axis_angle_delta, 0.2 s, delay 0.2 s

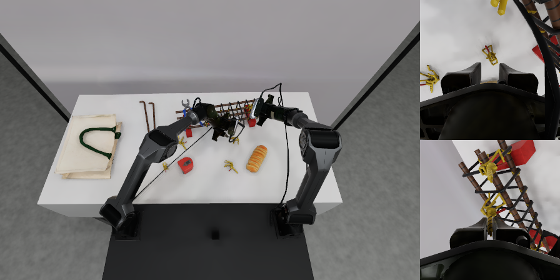R 496 -225 187, 67 44 -59, -74 37 -57, 6. L 411 -97 101, 8 -47 -88, 82 -48 33, 26. Camera -161 3 1003, 51 -1 -86, -1 -100 1

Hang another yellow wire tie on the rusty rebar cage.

right position: 0.0 0.0 0.0; rotation: 0.80 -0.24 -0.55 0.1; gripper: 0.1
left position: 0.7 -0.2 0.4; rotation: -0.25 -0.93 -0.28 1.7; gripper: 2.5
